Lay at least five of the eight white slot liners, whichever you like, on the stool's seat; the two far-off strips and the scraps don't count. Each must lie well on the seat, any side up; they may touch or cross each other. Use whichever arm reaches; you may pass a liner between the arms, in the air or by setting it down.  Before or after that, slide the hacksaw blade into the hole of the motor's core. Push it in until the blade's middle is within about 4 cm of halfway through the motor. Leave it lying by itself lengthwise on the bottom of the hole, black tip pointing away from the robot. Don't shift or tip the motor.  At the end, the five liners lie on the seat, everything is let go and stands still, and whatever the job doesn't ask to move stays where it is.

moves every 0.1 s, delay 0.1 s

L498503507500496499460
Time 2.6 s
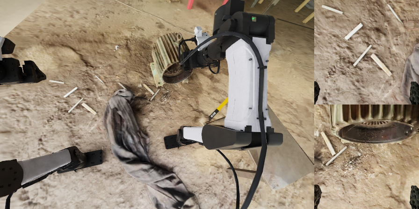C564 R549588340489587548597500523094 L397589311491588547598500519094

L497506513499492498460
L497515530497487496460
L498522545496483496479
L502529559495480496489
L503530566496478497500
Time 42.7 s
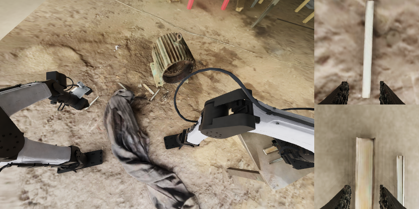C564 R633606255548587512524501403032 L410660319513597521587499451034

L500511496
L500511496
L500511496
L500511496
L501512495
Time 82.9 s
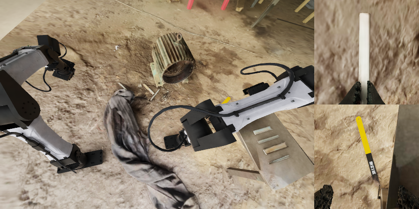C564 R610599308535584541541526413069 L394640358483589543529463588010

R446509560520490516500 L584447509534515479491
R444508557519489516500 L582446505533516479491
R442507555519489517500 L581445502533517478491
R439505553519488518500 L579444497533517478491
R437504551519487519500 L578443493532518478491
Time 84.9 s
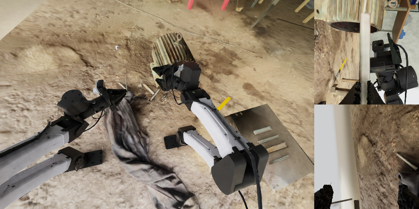C564 R504607340424526559522596486069 L479610317579508561505400507010

R451462458513481525500 L507476499507503495491
R457468465511484521500 L506472498508503495491
R460472472509487518500 L506471498509502495491
R464481488507493513500 L506471498509502495491
R465494500504497508500 L506471498509503495491
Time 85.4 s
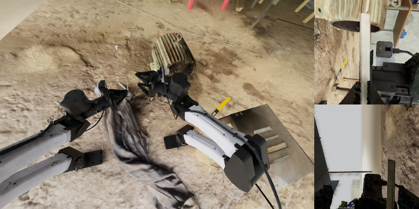C564 R486600326409504541503600498069 L479610317579508560505400507010

R471502507502499505500 L504473498508502495491
R476503509501500503500 L503476500506501496491
R483497507502500503500 L503481499505501497491
R487493504502500503500 L502487499503501498491
R491487503503500504500 L500494499
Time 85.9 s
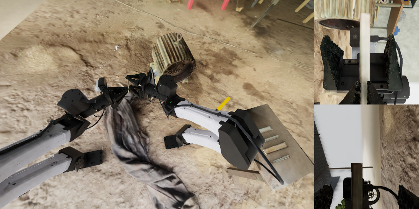C564 R477608328408507539506600494069 L481604317580501560501400500010

R493484503504500505500
R494484503503500505460
R495484502503500504460 L500502500
R495485502503500504460 L500503500
R495491501501499502469
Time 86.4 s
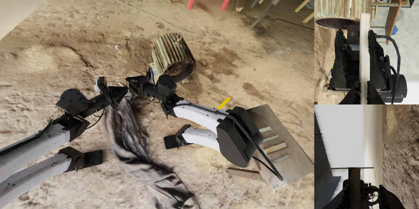C564 R476605328408504540503600497021 L481604317580501559500400501010

R496495501500499501479
R497500500499499500491
R498500500500499500491
R498500499500500500491
hold
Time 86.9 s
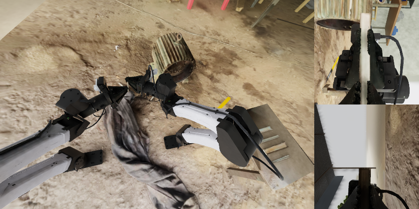C564 R476604329408502540501600498010 L480604317580501560500400501010

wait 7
L501501499501501500514
L501501499501501500514
L501501499501501500512
R502499501 L500502500
R503498502 L499503501
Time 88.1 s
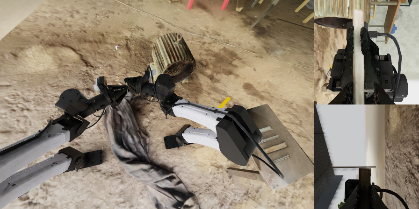C564 R475605328408503539502600497010 L481603316581500559500400500022

R502498502 L499504501
R506503500499500498491 L495504498
R510508497498499496491 L491504495
R522517499495501491491 L480504486
R533526502493503486491 L471504478
R546534510491507480491 L464506472
R551539515489509476491 L464514468494500503500
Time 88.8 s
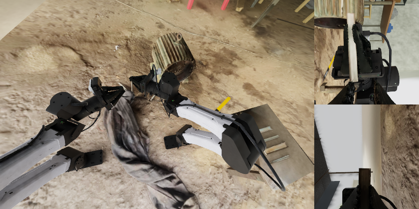C564 R484606332412510547509599495010 L473598311580493559497400492023

R558539517487510473491 L470523469491501503500
R561533516486511473491 L474528471488502503500
R566530508485511473491 L483531479487503503500
R568529500483511474491 L489530485486503502500
R572527492482511475491 L496528491487503502500
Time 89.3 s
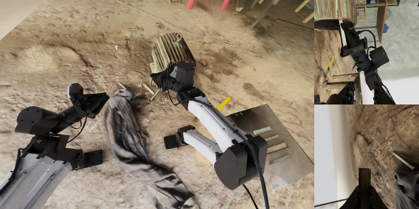C564 R511613345434541564535591478010 L463596301580492560499401488023

R574523487482512476491 L498527495487502501500
R576518482482512476491 L498524498488501501500
R577514478483513477491 L497521500490499501500
R578510473482513477491 L497520501491498500500
R578510469481513478491 L497518501492498500500
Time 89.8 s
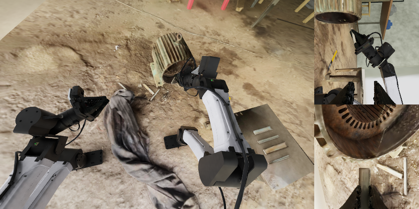C564 R544612345466563570549575456010 L463599300582496557500400494023

R575508463480513480491 L497516502493498500500
R572505459480512481491 L497511502495498500500
R568502454480512482491 L498505501497499500500
R566498451480511483491 L499502501
R563496447479511485491
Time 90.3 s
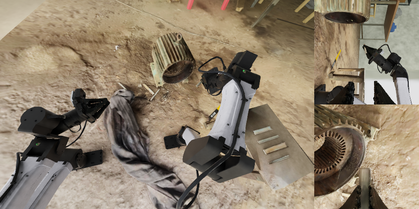C564 R578607335503578563552552432010 L462603300581500558500400500023

R561494445479511486491
R557493442479510488491
R554493439479510489491
R551493436479510490491
R549493435479510491491
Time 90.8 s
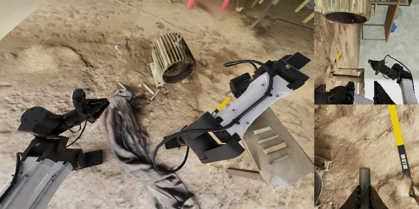C564 R607599315533584543543527414010 L462603300581500559500400500023

R547495433480510493491
R547496433481510495491
R540502439483509497491
R534507447486508498491
R520518464490505500491
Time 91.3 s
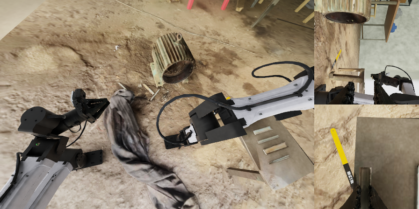C564 R628595290549586518527504404010 L462603300581500559500400500023

R514522477494503500491
R506527489497501501491
R499530494499501503491
R496522496
R494514497500501501491
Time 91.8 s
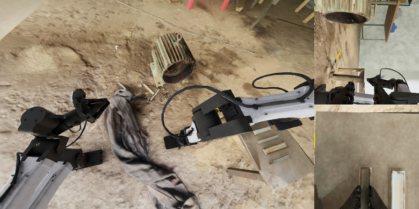C564 R631604285547587512525500403010 L462603300581500559500400500023

R494506497
R494505497
R494505498
R494506498
R494506498
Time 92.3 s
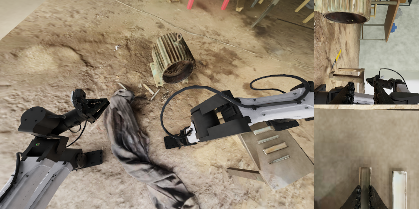C564 R631604285549587512525500403010 L462603300581500559500400500023

R494506497
R495505498
R497503498
R498502499
hold
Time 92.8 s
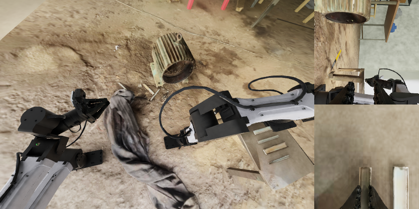C564 R630605284548587512524500403010 L462603300581500559500400500023

hold
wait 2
R500500501500499501516
R499500501500499501516
R500500501500500501514
hold
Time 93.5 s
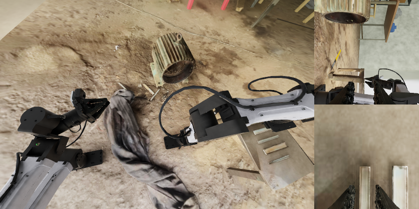C564 R630606284548587512524500403024 L462603300581500559500400500023

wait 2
R497497500
R495494500500500503500
R495486505500499504500
R497479511500497504500
R501483528500493504521
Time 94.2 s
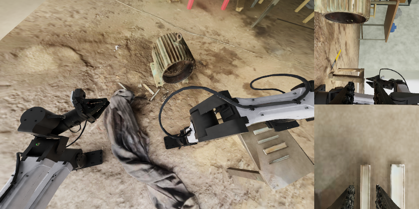C564 R630600284548587512525500403025 L462603300581500559500400500023

R502489544499490505521
R503503562498486507511
R505512568497485508500
R506527567495486509500
R507536563494487510500
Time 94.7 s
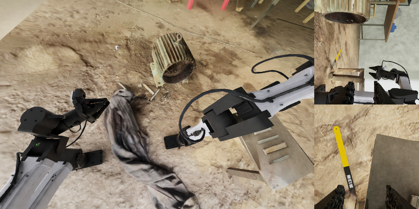C564 R633600309539589522546501411045 L462603300581500559500400500023

R509548554492489511500
R513555548491491510500
R514563540491492510500
R515567536491492509500
R515570531491493508500
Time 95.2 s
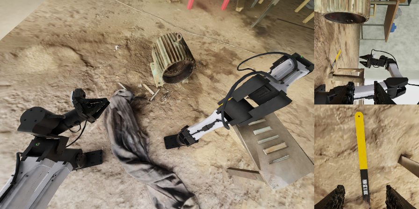C564 R635623327519597515558501419045 L462603300581500559500400500023

R514572528492493508500
R512568523493493506500
R509564518494494505500
R505551512496495503500
R500544507497497502500
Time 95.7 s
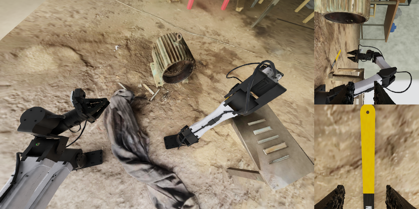C564 R639648335508599508563501422045 L462603300581500559500400500023

R495535501496497503500
R492529499496498503500
R493523499496498503500
R492519499496498503500
R493516499496498503500
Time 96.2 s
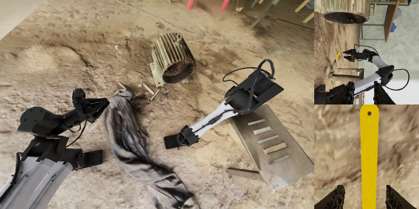C564 R639653335508599508563501423045 L462603300581500559500400500023

R492516498496498503500
R492516498496498503500
R492516498496498503500
R493514498496498503500
R496509498497499502500
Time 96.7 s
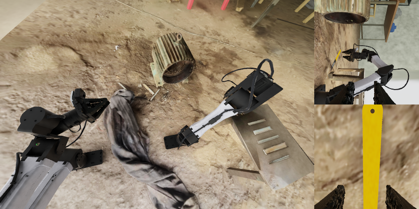C564 R638656335506600506564501423045 L462603300581500559500400500023

R498503498
R499500498
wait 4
R501501500
R503504499
R503506498
R504508498
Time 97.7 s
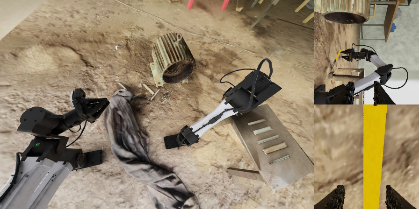C564 R637658335505600505565500424045 L462603300581500559500400500023

R505510497
R506510497
R506511497
R506511497
R506511497
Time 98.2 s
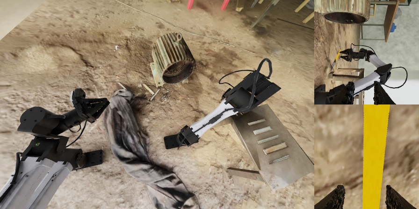C564 R638661335505600505566500425045 L462603300581500559500400500023

R506511497
R505512497
R505511497
R504512497
R505512497
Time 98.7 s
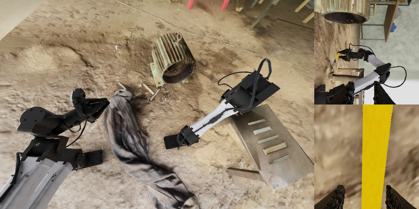C564 R638664335505600504566500425045 L462603300581500559500400500023

R505512497
R505511497
R500500500500500500500
hold
R500499499
R501499498
R502501498
R502501498
R502501498500501500460
R501502498500501500460
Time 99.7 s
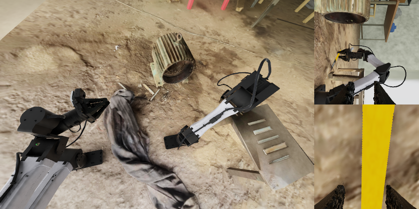C564 R638664335505600505566500425024 L462603300581500559500400500023

R501502498500501500476
R501501498500501500478
R501501498500501500478
R501501498500501500478
R501501498
R501501499
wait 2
R498498498499501501490
R496494497
R495486499499505502490
R495478502500510502490
R494473507501518502490
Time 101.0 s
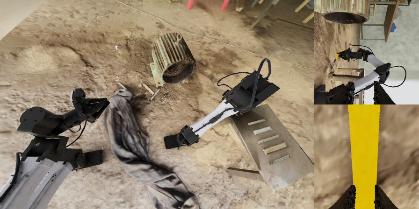C564 R637664334505600504564500423022 L462603300581500559500400500023

R495467514503524501490
R495469519504530501490
R493472521504533501490
R493477517503535502490
R493481513502535502490
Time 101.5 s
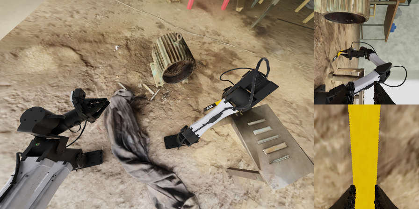C564 R637659340506600505536502407022 L462603300581500559500400500023

R494484509501536503490
R495486506501536503490
R495486504500536503490
R495488503500536503490
R494487504499536503490
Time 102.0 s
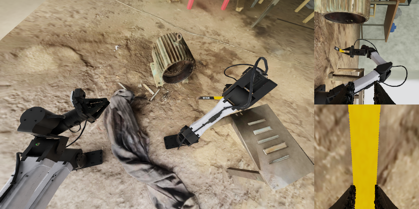C564 R636656343507600505495505400022 L462603300581500559500400500023

R494488504499536503490
R493487505499536503490
R491488504498537503490
R486489507497537502490
R482491509497538502490
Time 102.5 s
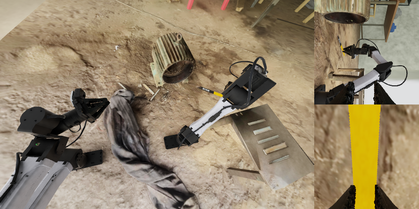C564 R635654345507600502455505411022 L462603300581500559500400500023

R473496515496537502490
R467499519495537502490
R463504522495533501490
R461508523495530501490
R468512518495523500490
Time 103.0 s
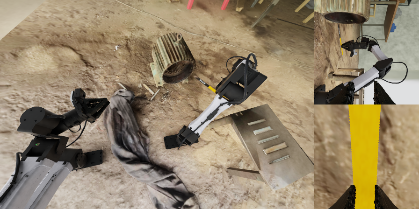C564 R623656355506600497425503434022 L462603300581500559500400500023

R475517512496516501490
R485518503496510501490
R493518498497505500490
R497513497497503500490
R497508498497501500490
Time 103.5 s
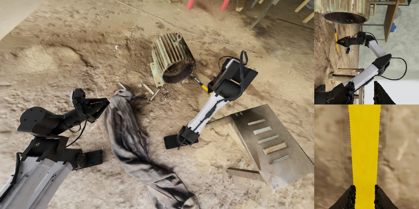C564 R616663357504600493418499442022 L462603300581500559500400500023

R498503499
R497501499
R497500499
R497500499
R497500499
R497500499
R497500498
R497500498
